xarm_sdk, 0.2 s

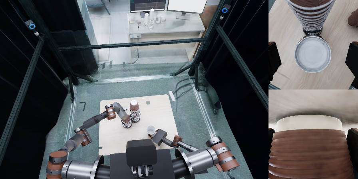R 327 -151 22, 61 61 -51, -71 70 0, 69. L 451 85 294, 20 -34 -92, -87 -50 -1, 72. Camera -83 15 1514, 53 -2 -85, -8 -100 -3
right.set_servo_cartesian([326.8, -151.3, 22.2, -179.8, 59.3, -134.6])
right.set_gripper_position(811)
left.set_servo_cartesian([450.9, 85.1, 294.0, -179.7, -23.6, -60.1])
left.set_gripper_position(848)

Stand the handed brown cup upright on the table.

right.set_servo_cartesian([326.7, -151.5, 22.3, -179.4, 59.1, -134.3])
right.set_gripper_position(786)
left.set_servo_cartesian([450.9, 85.0, 294.2, -179.7, -23.6, -60.1])
left.set_gripper_position(846)
